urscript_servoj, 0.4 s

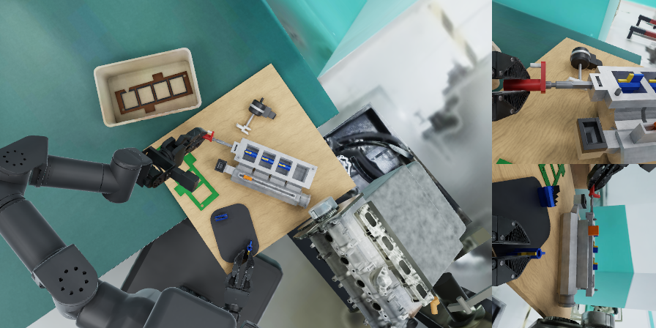R joints 7 -29 82 -66 2 -52 -69, 172 -77 38, 95 28 -14, 28 -96 0, 16. L joints -64 71 -110 -125 13 38 17, 422 231 97, 71 -25 -66, -70 -11 -70, 16. Camera 356 33 1532, 4 3 -100, 50 -87 0
servoj([0.1306, -0.5137, 1.4359, -1.1595, 0.0308, -0.9017, -1.2077]) # right
rq_move(217) # right
servoj([-1.1093, 1.2341, -1.9236, -2.1858, 0.2321, 0.6708, 0.2957]) # left
rq_move(217) # left

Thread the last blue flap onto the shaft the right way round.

rq_move(242) # right
rq_move(255) # left
